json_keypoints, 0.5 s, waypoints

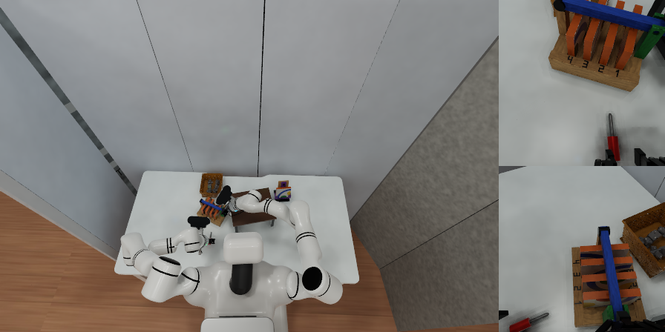R 411 129 113, 23 45 -86, 89 -45 0, 0. L 267 199 62, 34 -2 -94, -7 -100 0, 29. Camera -158 -34 1384, 55 3 -83, 4 -100 -1
{"right": {"points": [383.9, 74.7, 216.5, 402.3, 133.6, 113.1, 420.1, 124.6, 113.1]}, "left": {"points": [226.3, 201.6, 174.7, 265.2, 174.4, 61.8, 268.5, 223.1, 61.8]}}

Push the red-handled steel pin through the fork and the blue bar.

{"right": {"points": [382.9, 73.9, 214.3, 400.8, 132.1, 110.4, 418.7, 123.0, 110.3]}, "left": {"points": [229.0, 201.9, 150.4, 267.9, 174.2, 37.4, 271.3, 224.1, 37.5]}}
